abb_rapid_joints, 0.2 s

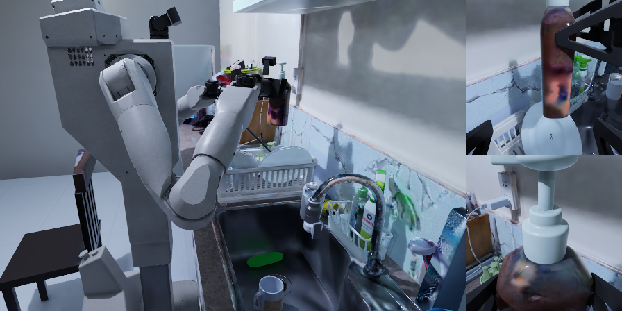R joints -28 -47 25 136 -72 -39 -18, 513 -60 664, 73 68 -13, 68 -73 -2, 75. L joints 11 50 -23 -146 61 33 -19, 438 49 609, 73 -67 -10, -68 -73 -1, 89. Camera 168 -1190 826, 14 93 -34, 99 -15 0
T_ROB_R: MoveAbsJ [-28.0,-46.8,25.3,136.2,-71.6,-39.3,-18.2], vmax, fine, tool0;
T_ROB_R: g_MoveTo 74.5;
T_ROB_L: MoveAbsJ [10.7,50.2,-23.0,-146.0,60.9,33.0,-19.4], vmax, fine, tool0;
T_ROB_L: g_MoveTo 88.8;

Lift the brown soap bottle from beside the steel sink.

T_ROB_R: MoveAbsJ [-30.1,-45.8,26.5,136.3,-70.9,-39.2,-17.9], vmax, fine, tool0;
T_ROB_R: g_MoveTo 33.9;
T_ROB_L: MoveAbsJ [10.3,50.2,-23.4,-146.1,60.0,32.2,-19.4], vmax, fine, tool0;
T_ROB_L: g_MoveTo 90.0;
